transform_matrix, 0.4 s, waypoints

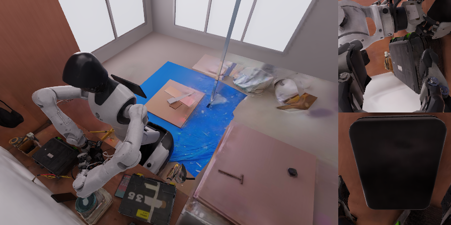R 274 -87 51, -8 15 -98, 88 47 0, 120. L 351 39 248, -55 -76 -35, 13 33 -93, 65. Camera 473 769 1278, -55 -34 -76, -53 85 0
right matrix: -0.458 0.885 -0.082 0.274 0.871 0.466 0.154 -0.087 0.175 -0.001 -0.985 0.051; gripper: 0.120
left matrix: -0.826 0.131 -0.549 0.351 0.558 0.330 -0.761 0.039 0.081 -0.935 -0.345 0.248; gripper: 0.065

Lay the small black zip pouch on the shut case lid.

right matrix: -0.459 0.885 -0.083 0.272 0.871 0.466 0.154 -0.086 0.174 -0.002 -0.985 0.031
left matrix: -0.826 0.131 -0.548 0.350 0.557 0.331 -0.762 0.039 0.082 -0.935 -0.346 0.248; gripper: 0.066
